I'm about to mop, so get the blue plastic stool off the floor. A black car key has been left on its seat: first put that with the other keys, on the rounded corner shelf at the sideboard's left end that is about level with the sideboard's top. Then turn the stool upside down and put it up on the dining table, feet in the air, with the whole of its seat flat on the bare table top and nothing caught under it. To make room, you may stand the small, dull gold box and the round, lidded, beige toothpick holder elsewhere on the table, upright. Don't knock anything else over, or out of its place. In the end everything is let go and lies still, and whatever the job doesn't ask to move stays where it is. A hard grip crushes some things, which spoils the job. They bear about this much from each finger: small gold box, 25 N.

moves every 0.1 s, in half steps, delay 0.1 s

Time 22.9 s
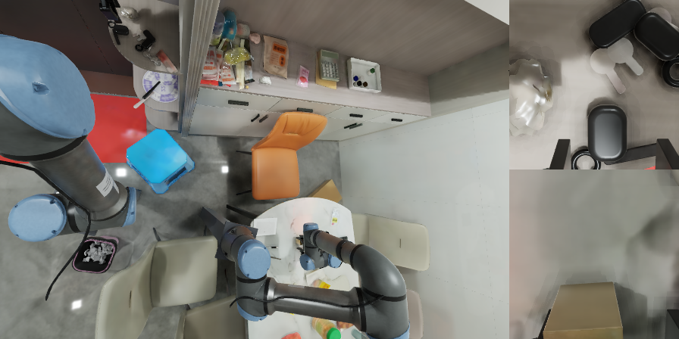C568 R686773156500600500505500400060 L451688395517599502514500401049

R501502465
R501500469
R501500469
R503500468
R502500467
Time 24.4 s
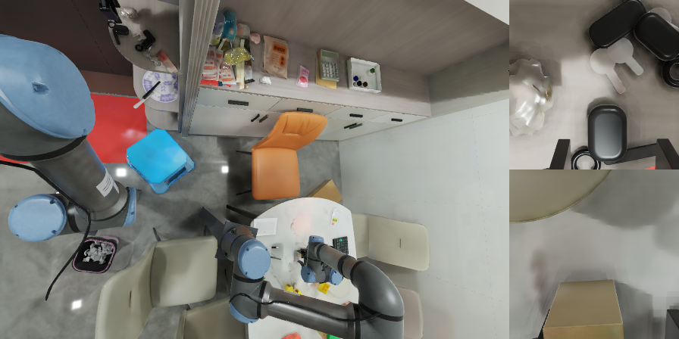C568 R687773136500600500505500400060 L451688395517599502514500401050

R501500469
R502502467
R501502469
R501494486
R498484501
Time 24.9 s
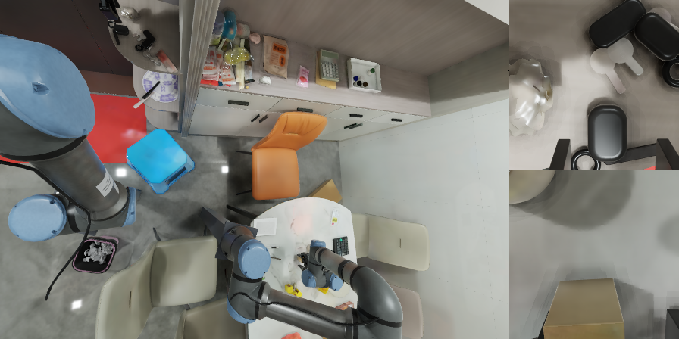C568 R687773130500600500505500400060 L451688395517599502514500401050

R499442510500500500527
R500408512500500500527
R501380506500500500527
R502378503500500500513
R502420499
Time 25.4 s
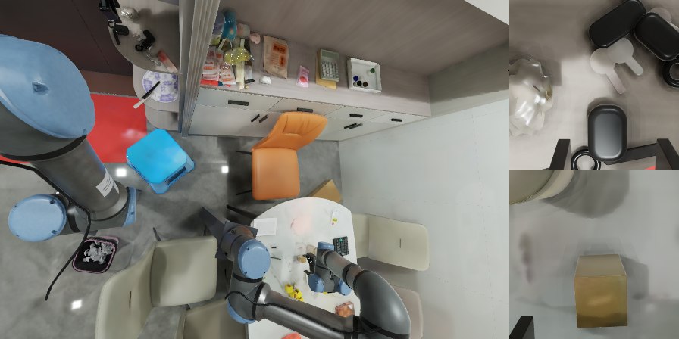C568 R687756131499600500505500400087 L451688395517599502514500401050

R502464499
hold
hold
R545492527
R630472586
R664462616
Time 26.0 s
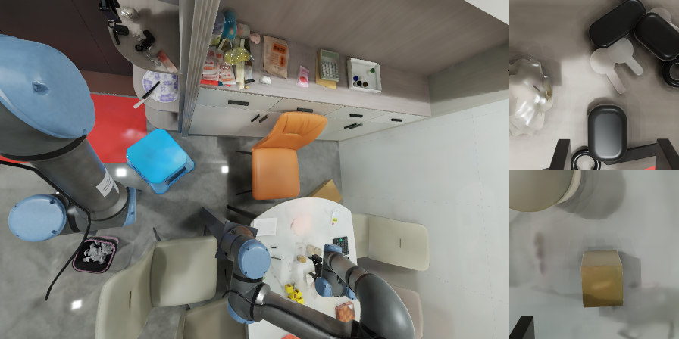C568 R692748134499600500505500400087 L451688395517599502514500401050

R607474582
R528492525
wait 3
R502512496
R504524495502502499500
R509532495
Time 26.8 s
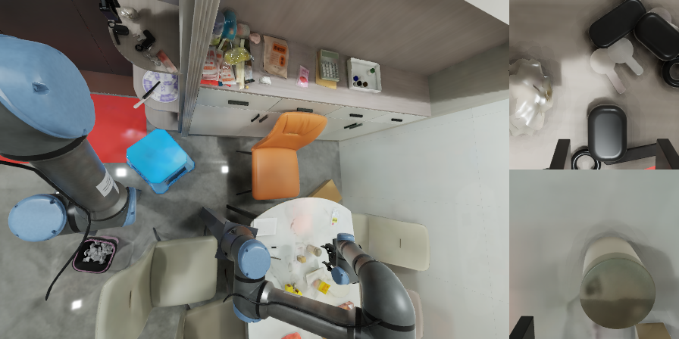C568 R709745146499600500505500400087 L451688395517599502514500401050

R509532495
R509532495
R507524496
R503524498
R502526499
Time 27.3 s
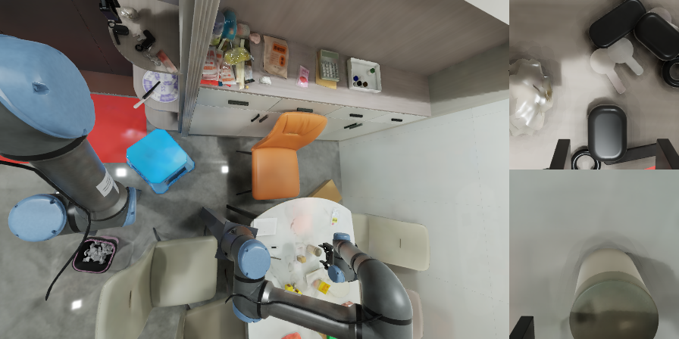C568 R710752145500600500504500400087 L451688395517599502514500401050

R502534499
R502534499
R502532499
R502526499
R502516499
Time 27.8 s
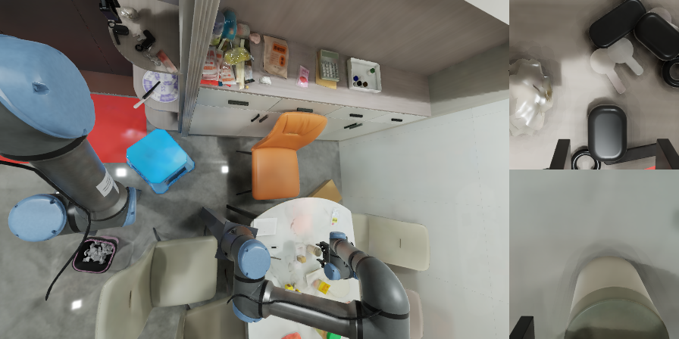C568 R710759145500600500504500400087 L451688395517599502514500401050

R502510499
R502504499500500500460
R500502500500500500460
R502500499500500500460
R500500500500500500460
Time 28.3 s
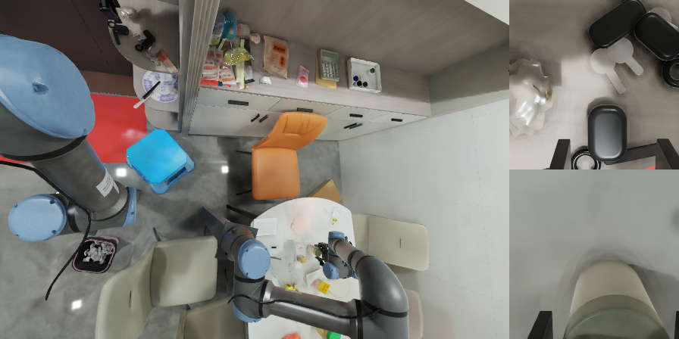C568 R710760145500600500504500400062 L451688395517599502514500401050

R502498499500500500460
R500498500500500500460
R500490500500500500460
R501482502
R500452500
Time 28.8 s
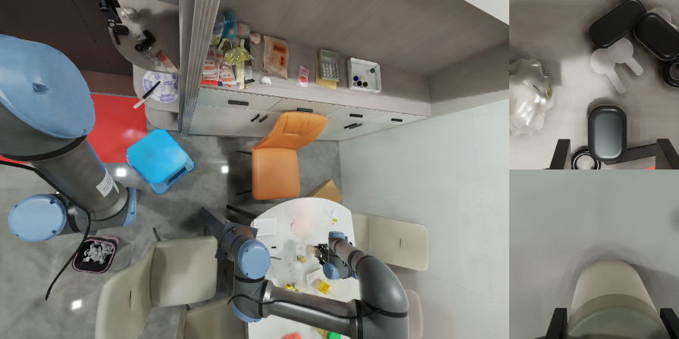C568 R711760145500600500504500400054 L451688395517599502514500401050

R500428500
R500442500
R500474500
hold
hold
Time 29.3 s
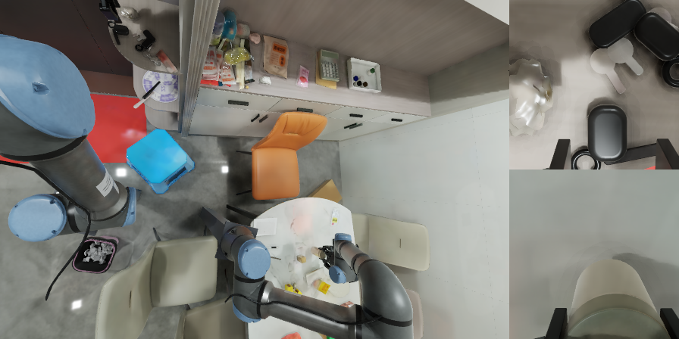C568 R711750145500600500504500400054 L451688395517599502514500401050

R522504485500510500490
R569514447500536500490
R608522410500558500490
R597522412500554500490
R549512453500528500490
R512504489500508500490
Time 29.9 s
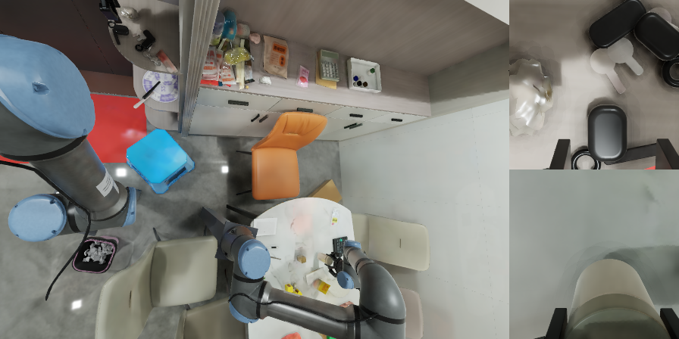C568 R726753131500600500476500403054 L451688395517599502514500401050

hold
hold
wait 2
R503512501
R503524501
R503534501
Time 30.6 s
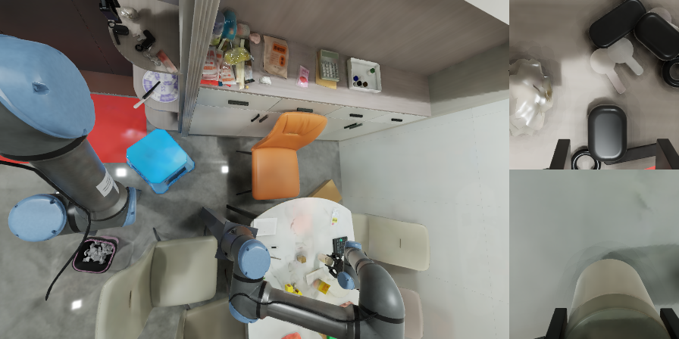C568 R727754131500600500474500404054 L451688395517599502514500401050

R502524499
R502516499
R500512500
R500512500
R500510500
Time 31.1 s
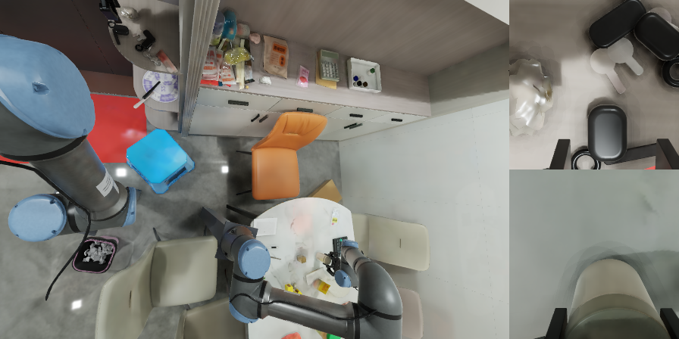C568 R727759131500600500474500404054 L451688395517599502514500401050

R500506500498498501518
R500504500498498501518
R502502499498500501518
R500502500500500500513
R500482500
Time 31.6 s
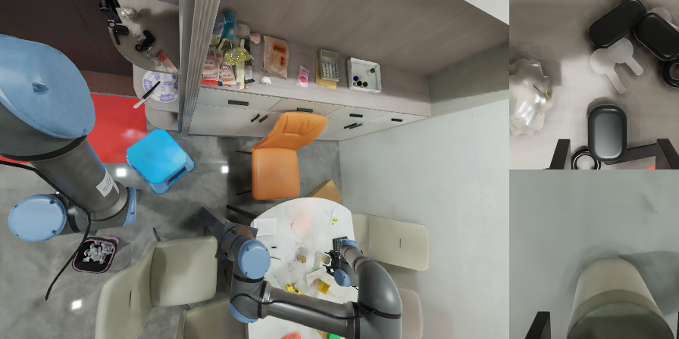C568 R727760131500600500474500403072 L451688395517599502514500401050

R500462500
R499426498500500500516
R500406500500500500516
R500394500500500500515
R500396500
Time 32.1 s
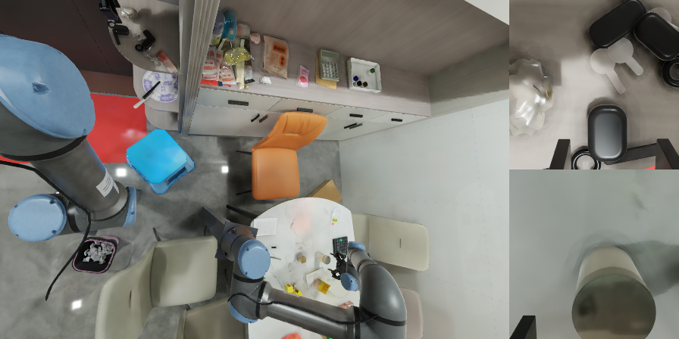C568 R727747131500600500475500403086 L451688395517599502514500401050

R500434500
R502470499
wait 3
R498504513
R487518546504496502500
R467540600507492505500
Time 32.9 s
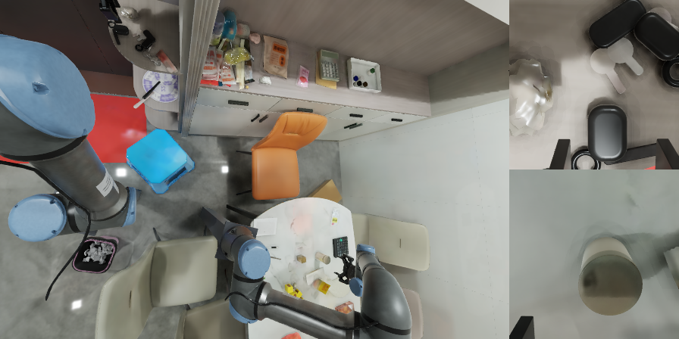C568 R727737132500600500475500403087 L451688395517599502514500401050

R443558650510488506500
R414570688512484509500
R382572708513480511500
R347572715515478514500
R312566710513478515500
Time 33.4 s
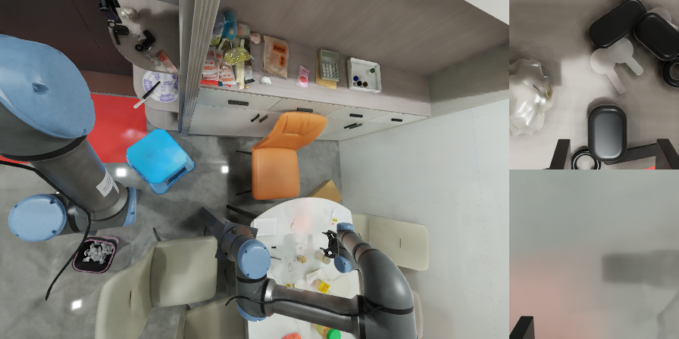C568 R709751170492599508486507401087 L451688395517599502514500401050

R284554691514478520500
R263538662512476521500
R252522626510476522500
R250506591507476521500
R263492558505478520500
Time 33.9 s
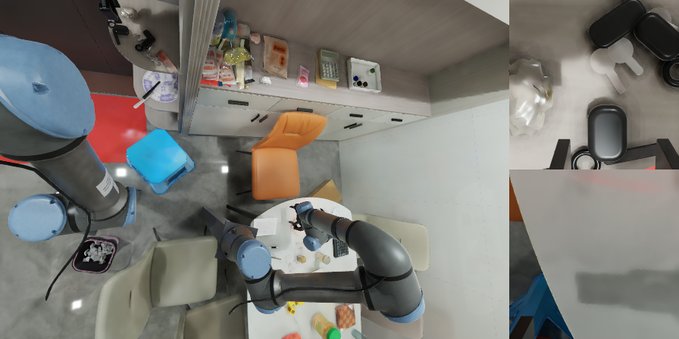C568 R658761208475596515503516401087 L451688395517599502514500401050

R286478529502480520500
R317470506501484518500
R352468491500486516500
R391474487500490512500
R434482490500494507500
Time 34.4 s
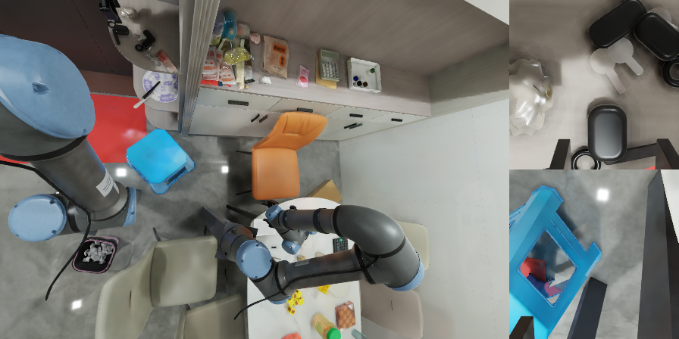C568 R614756212459591512514519403087 L451688395517599502514500401050

R472492495
R494498497
hold
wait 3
R498500504501498502500
R489504518503492505500
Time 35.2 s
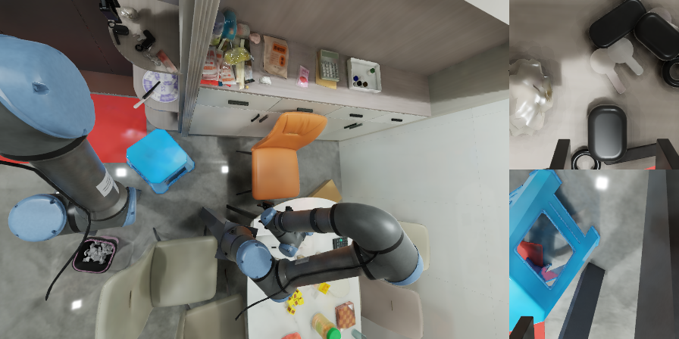C568 R608755211457590511515519403087 L451688395517599502514500401050

R480512537509484511500
R467520558514476520500
R452524574519468526500
R438528589523462533500
R424532597526460538500
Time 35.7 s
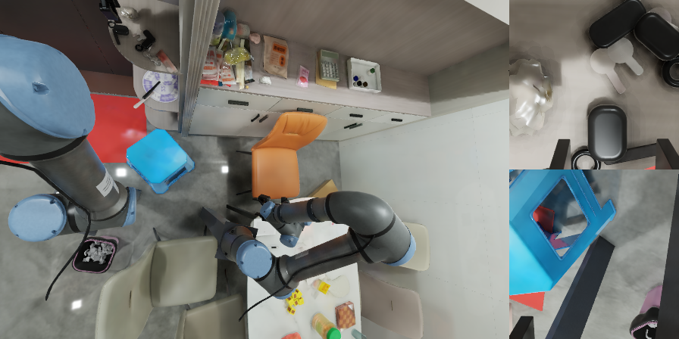C568 R602758222444582511528531409087 L451688395517599502514500401050

R410534605529458543500
R398536607533458546500
R384538608535458549500
R375542604537464552500
R368546599536468555500
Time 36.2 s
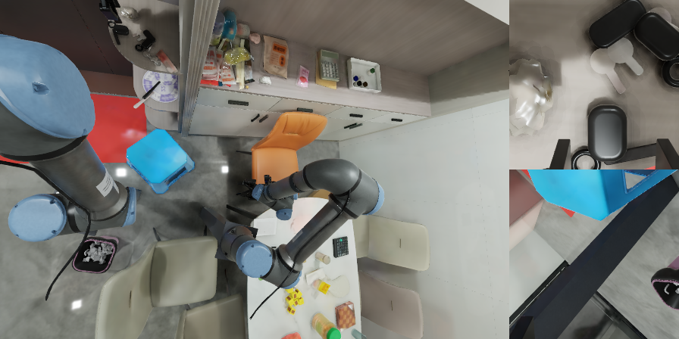C568 R579766246416555506537564432087 L451688395517599502514500401050

R363554590536474555500
R359562583535480553500
R357570573533488550500
R360582562530496548500
R365594550527502542500
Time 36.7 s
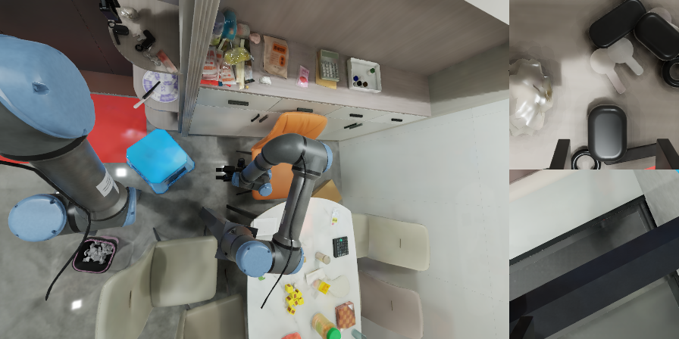C568 R548779266401515500513591460087 L451688395517599502514500401050

R371608537524508534500
R381618522522512526500
R391630512520518519500
R403638496517520513500
R418644485517520506500
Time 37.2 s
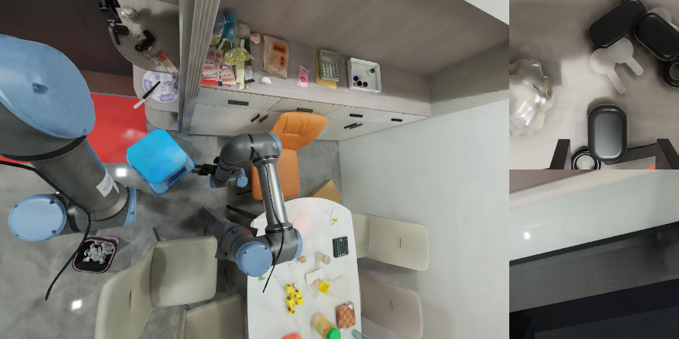C568 R520805273401490509489597477087 L451688395517599502514500401050

R434644473515520498500
R452644468514520492500
R465638463514520488500
R477628460514516488500
R487614461513514486500
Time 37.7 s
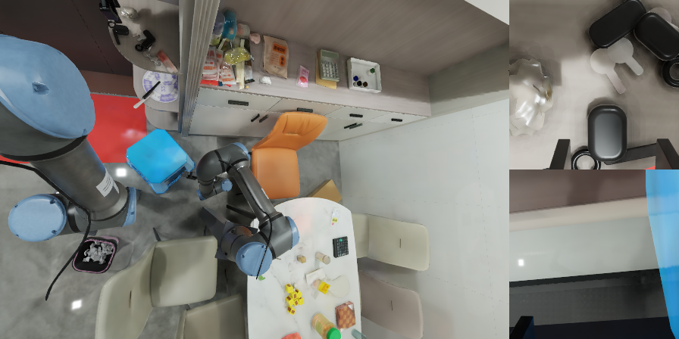C568 R507838267403492524489599491087 L451688395517599502514500401050

R495600464510512485500
R501582469510510485500
R504560475507506489500
R504536486505502493500
R502516492
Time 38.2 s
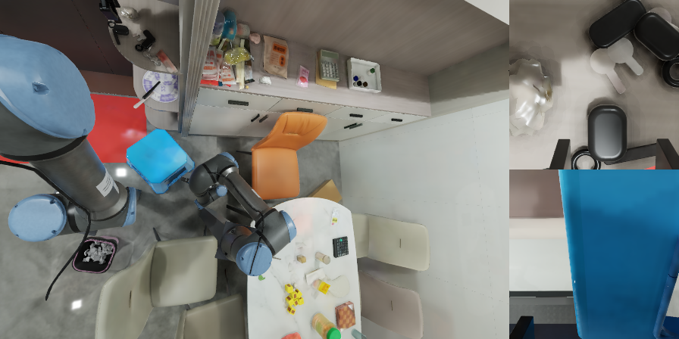C568 R507857261405499531499600500087 L451688395517599502514500401050

R501504497
hold
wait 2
R491500505498506501500
R482502513498510501500
R473502518498514501500
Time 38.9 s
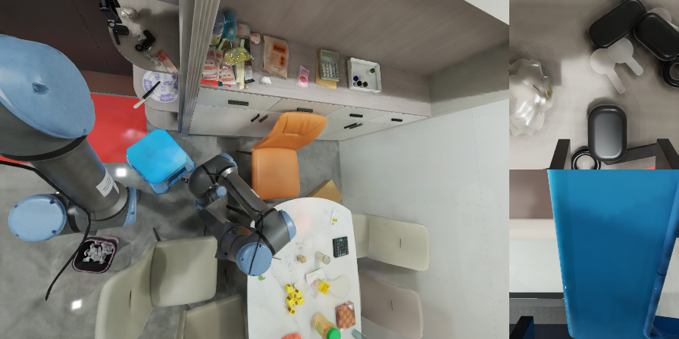C568 R506858261405500533500600500087 L451688395517599502514500401050

R479502516500510500500
R478500515500512500500
R479500516500516500500
R473500518500518500500
R481500515500514500500
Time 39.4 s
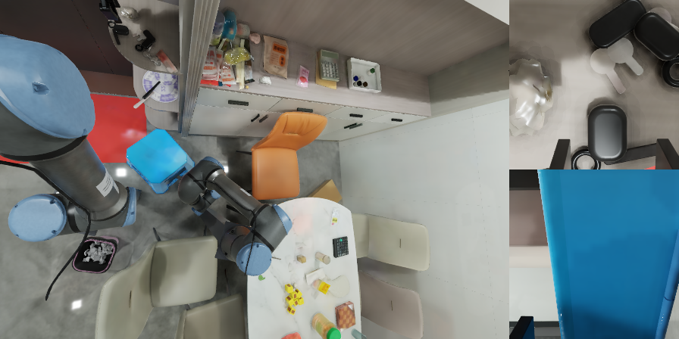C568 R500858265410500543500600500087 L451688395517599502514500401050

R481500515500514500500
R480500518500518500500
R474500519500520500500
R481500515500516500500
R481500515500516500500
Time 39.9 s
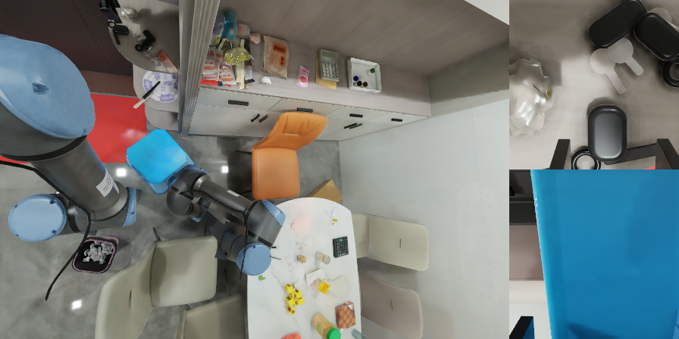C568 R495858269416500555500600500087 L451688395517599502514500401050

R480502518500518500500
R475502521500520500500
R482500517500516500500
R482500517500516500500
R480498521500520500500
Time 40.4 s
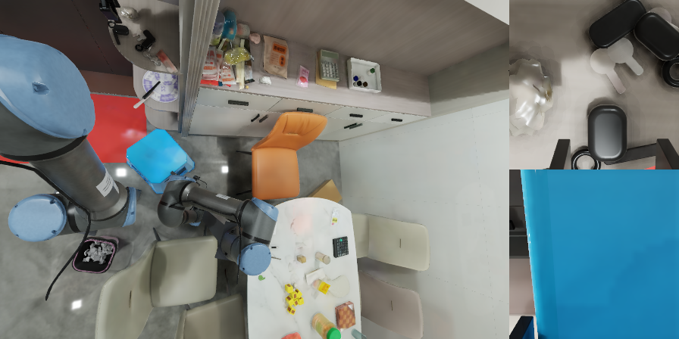C568 R492858273424500565500600500087 L451688395517599502514500401050

R475500524500524500500
R479498519500518500500
R483498514500508500500
R486498512
R489492509
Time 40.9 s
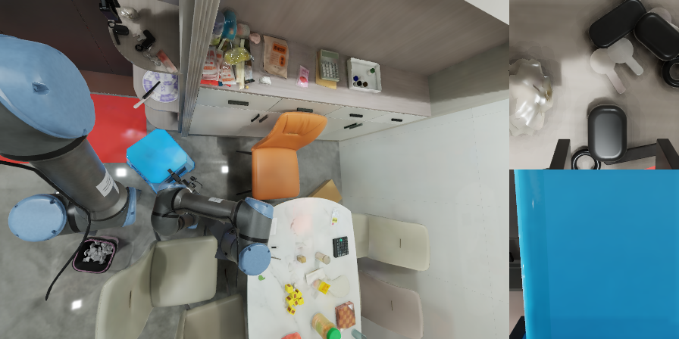C568 R488858277433500574500600500087 L451688395517599502514500401050

R493486504
R497466499
R496450500
R496432500
R497424502
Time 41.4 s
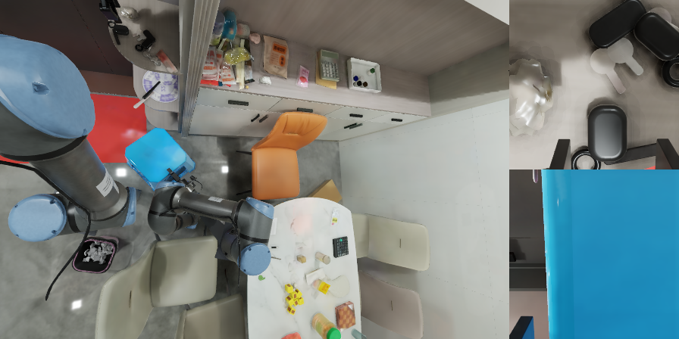C568 R487852277433501574500600500088 L451688395517599502514500401050

R497426502
R497432502
R496444500
R497448502
R497456502
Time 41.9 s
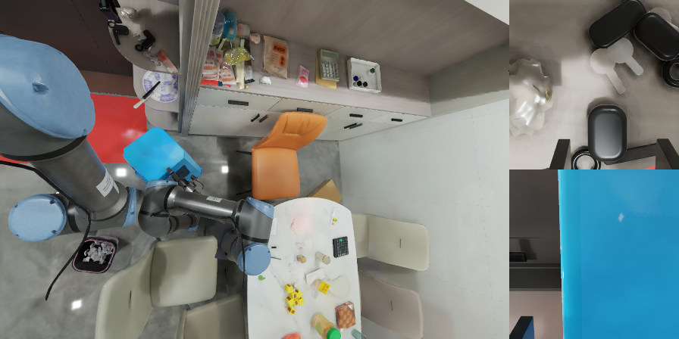C568 R487838278433501574500600499088 L451688395517599502514500401050

R497460502
R497468499
R496470500
R496474500
R497474502
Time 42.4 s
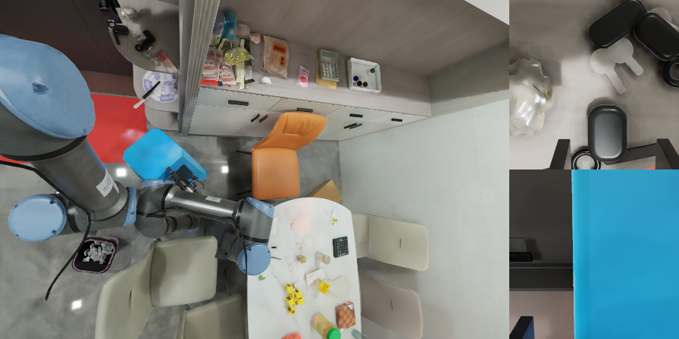C568 R487830278433501574500600500087 L451688395517599502514500401050

R498476501
R498474501
R496472500
R496470500
R497458502
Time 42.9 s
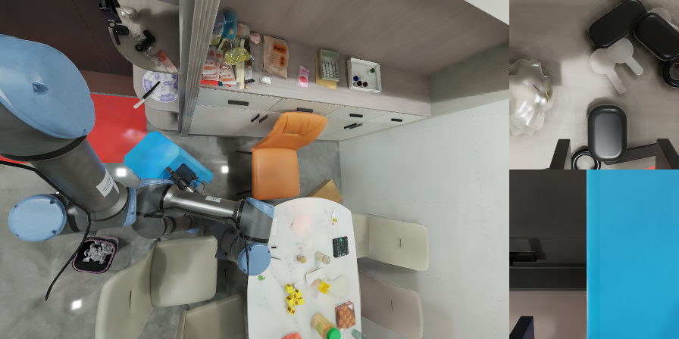C568 R487825278433501574500600500088 L451688395517599502514500401050

R498446501
R498458501
R496480500
R500500500
R500500500
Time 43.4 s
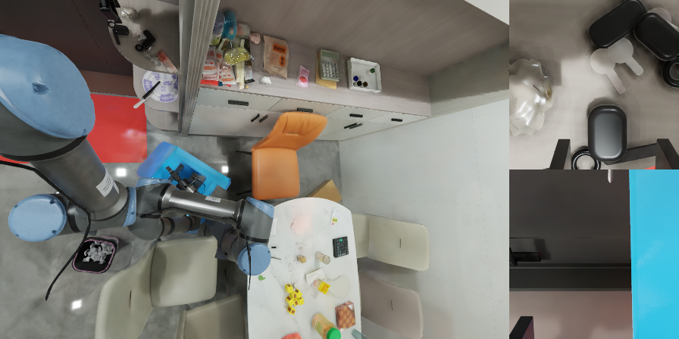C568 R487818278433501574501600499088 L451688395517599502514500401050

R500504500
R498506501
R498504501
R498506501
R498504501
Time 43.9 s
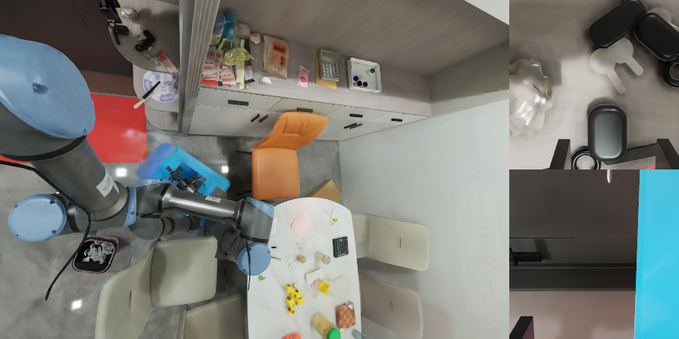C568 R487819278433500574500600500088 L451688395517599502514500401050

R498506501
R498504501
R498504501
R500504500
R500504500
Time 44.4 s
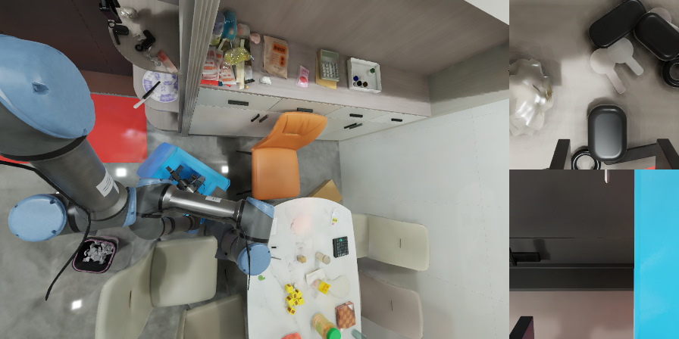C568 R487820278433500574500600500088 L451688395517599502514500401050

R500506500
R497504499
R497504499
hold
hold
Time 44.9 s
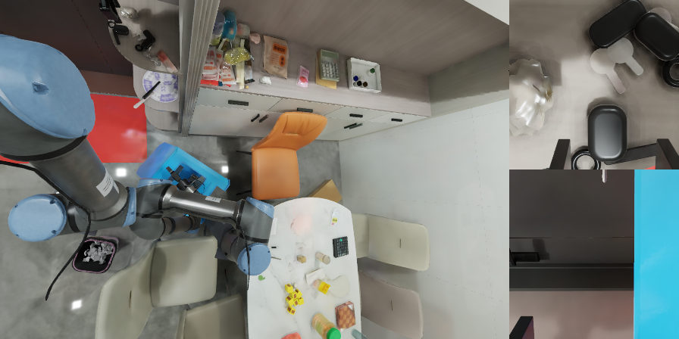C568 R487821277433500574500600500088 L451688395517599502514500401050

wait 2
R492494507503500501500
R489492513504500502500
R486490515505500504500
R486490515506500506500
R489492509505500504500
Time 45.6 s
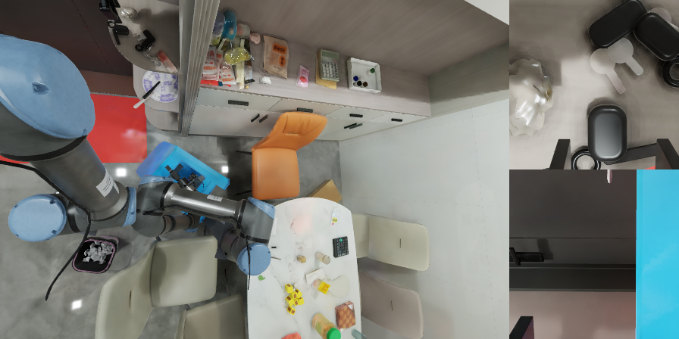C568 R486820279433498574499600502088 L451688395517599502514500401050

R492492509505500504460
R492496507502500503460
R490494510504500502460
R492494509504500502460
R492494509504500502460
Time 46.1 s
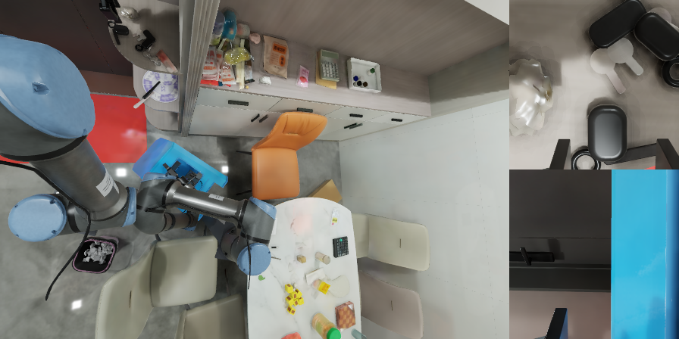C568 R484819281433494574496600505051 L451688395517599502514500401050

R491494508503500505460
R492494507502500503466
R494494506502500503483
R496496505503500501485
R495496503503500501489
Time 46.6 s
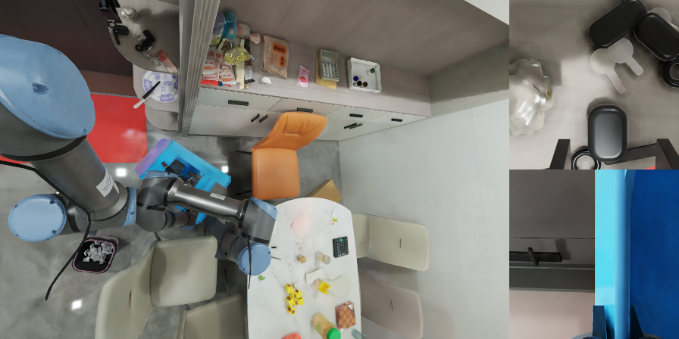C568 R483818283433491574494600507011 L451688395517599502514500401050

R498498504503500501490
R498496504501500502490
R496496505
R496496505
R494496506501500502490
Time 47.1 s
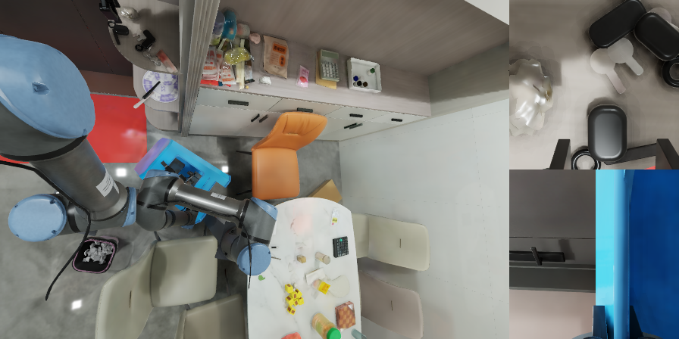C568 R482818283433490574494599508011 L451688395517599502514500401050

R494496506
R493496504502500503490
R496496505
R495496503
R498496504503500501490
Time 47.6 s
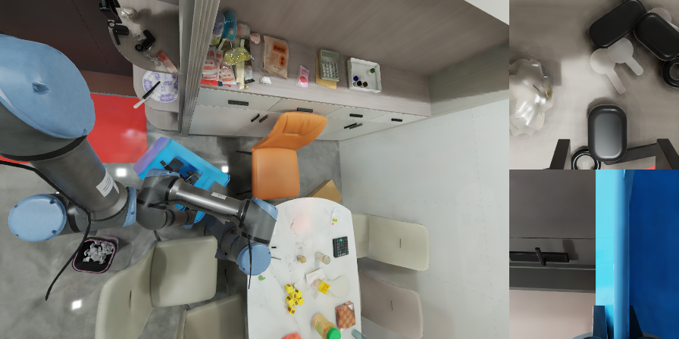C568 R481817284434488574492599508011 L451688395517599502514500401050

R495496503
R495496503
hold
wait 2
R502486508503498505490
R506472515504494511490
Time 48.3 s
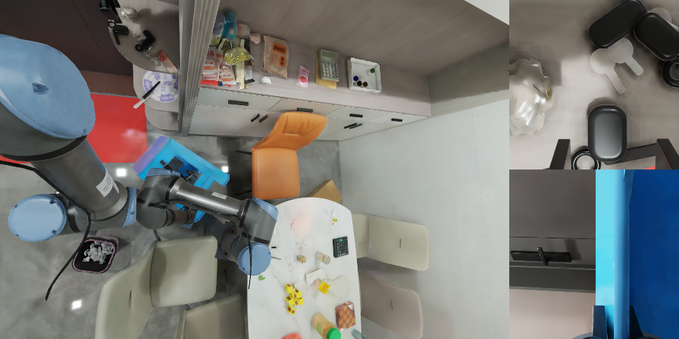C568 R481817285433487574492599510011 L451688395517599502514500401050

R510452526507492517490
R512442532509490520490
R516412532513482515490
R523394528517474509490
R524376518517468497490
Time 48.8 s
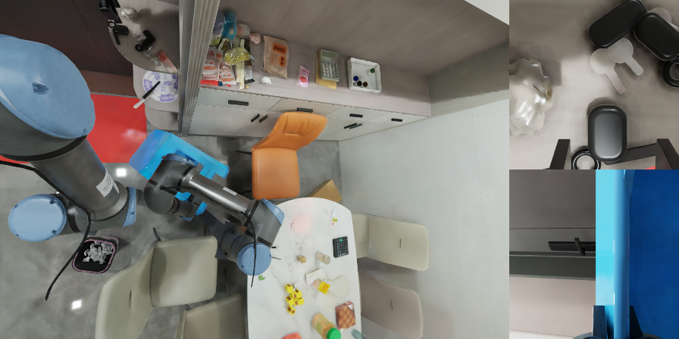C568 R484804291429475566479597515011 L451688395517599502514500401050

R522378510515466489490
R524376498509466483490
R527378494504468484490
R531378489499472487490
R531380489497474488490
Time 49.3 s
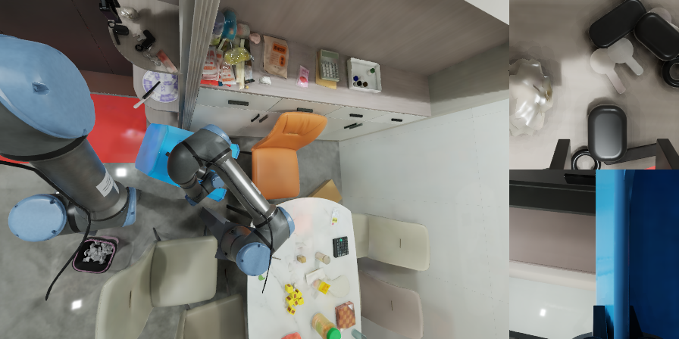C568 R490777291412478543484597518011 L451688395517599502514500401050

R535382485494476490490
R537382484493478492490
R543384482493480495490
R543384482493482495490
R544384480491482496490
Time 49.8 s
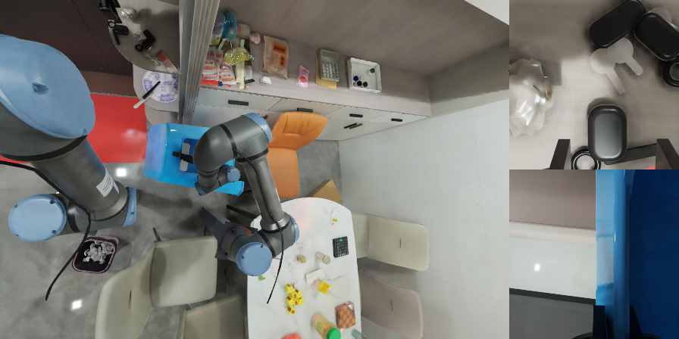C568 R498750287405486527488599510011 L451688395517599502514500401050

R544384477489484497490
R547386478490486499490
R549388477492488498490
R550388478492488498490
R551388476490488499490
